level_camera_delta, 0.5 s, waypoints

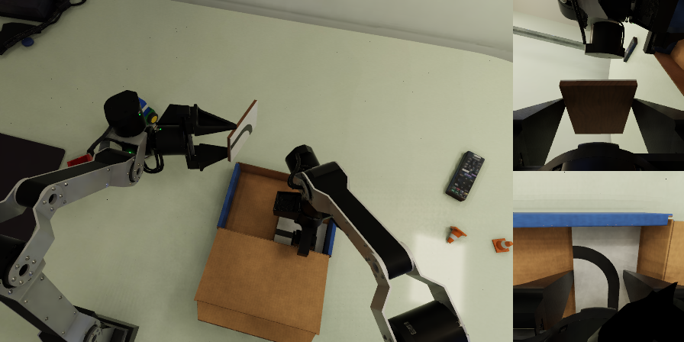R 101 751 140, -4 99 -13, -24 -14 -96, 56. L -55 572 280, 100 8 5, -6 97 -23, 72. Camera 771, -1 94 35, 100 1 0

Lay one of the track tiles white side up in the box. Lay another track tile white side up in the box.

R493437522522488512506 L500500500500500500484
